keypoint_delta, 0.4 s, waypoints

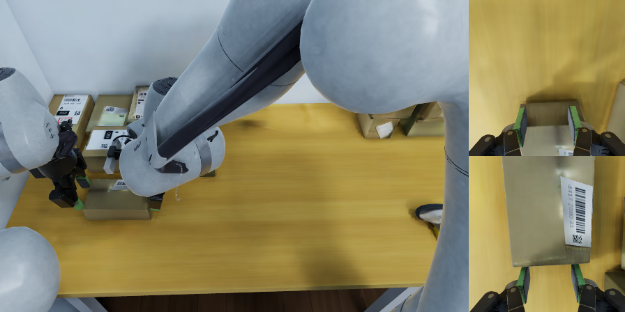R -184 683 450, -25 97 -2, -4 1 100, 56. L -358 669 443, 8 100 -1, -4 2 100, 56. Camera 716, 1 76 65, 100 -1 0

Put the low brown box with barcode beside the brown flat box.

R483502499494500510495496501 L506519503506500493503499502
